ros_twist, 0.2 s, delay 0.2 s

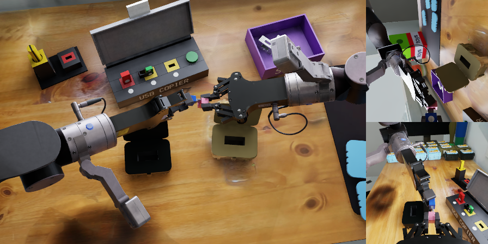R 410 -47 160, 0 97 -24, 100 -1 -2, 10. L 405 1 171, 41 -87 -28, 0 31 -95, 20. Camera 125 14 812, 36 -2 -93, -5 -100 0

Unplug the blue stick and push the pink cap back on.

right_twist: {linear: {x: 0.008, y: -0.029, z: -0.025}, angular: {x: -0.04, y: 0.02, z: -0.04}}
right_gripper: {position: 0.000}
left_twist: {linear: {x: 0.000, y: 0.002, z: -0.003}, angular: {x: 0.00, y: 0.00, z: 0.00}}
left_gripper: {position: 0.000}
